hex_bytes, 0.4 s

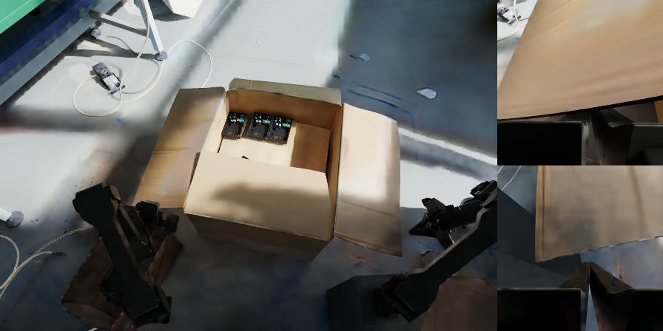R 501 923 263, -76 63 -16, 19 45 87, 0. L -355 995 379, -3 58 81, 96 23 -14, 0. Camera 1061, -2 88 48, 100 2 0

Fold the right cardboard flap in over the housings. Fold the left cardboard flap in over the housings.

7DE8D3ABEA5D832A5AFFF7FE7FF8038017F47EBFFF
